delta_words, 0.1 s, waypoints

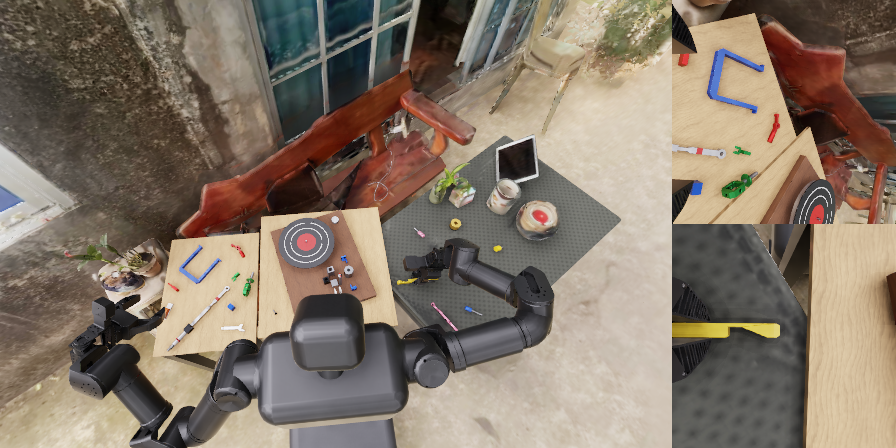R 292 1282 458, -25 97 -4, -12 1 99, 12. L -598 1055 310, 33 58 74, 91 0 -40, 94. Camera 1300, -2 87 49, 100 2 0

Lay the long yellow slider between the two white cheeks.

R right 1 up 11 near 1 tipaway 1 close 12
